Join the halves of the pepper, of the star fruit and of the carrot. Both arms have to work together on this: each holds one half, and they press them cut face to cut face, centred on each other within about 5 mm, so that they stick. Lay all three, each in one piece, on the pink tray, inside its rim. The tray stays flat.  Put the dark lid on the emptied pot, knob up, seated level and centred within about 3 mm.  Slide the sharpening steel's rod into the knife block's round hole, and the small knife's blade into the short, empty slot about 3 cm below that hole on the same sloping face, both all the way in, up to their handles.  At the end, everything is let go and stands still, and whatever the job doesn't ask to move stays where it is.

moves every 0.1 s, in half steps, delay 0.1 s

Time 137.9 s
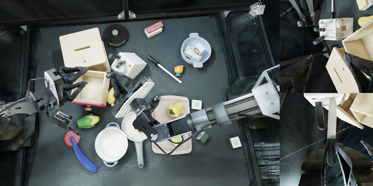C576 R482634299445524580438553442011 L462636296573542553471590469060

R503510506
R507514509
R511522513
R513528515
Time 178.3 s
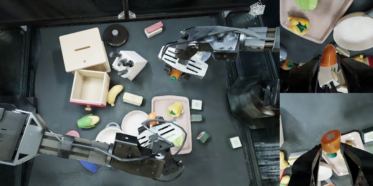C576 R533656303498600491589497455030 L515656264507587550413530460028

R479478464463528492490 L525516514546492486490
R479476464463528492490 L527512515546492484490
R477476464461530492490 L527508515546492484490
R477476464463530492490 L527506515544494484490
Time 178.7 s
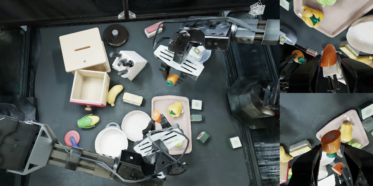C576 R528652296499594467580481443030 L520655267513568572421551465028

R477474464463530492490 L525506514544494484490
R476474461462528494490 L519508512533496487490
R476476461460528494490 L513510507525496492490
R475476463461530492490 L508512503516498498490
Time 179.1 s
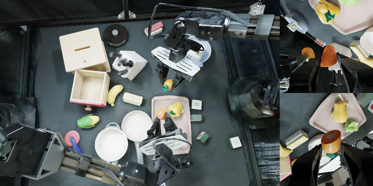C576 R524648289496585448569465437029 L524653269515553583428563473028

R475476463461530492490 L504514500510500499490
R475476463461530492490 L502514500506502501490
R475478463461528492490 L500516498
R477480464461528492490 L500516500
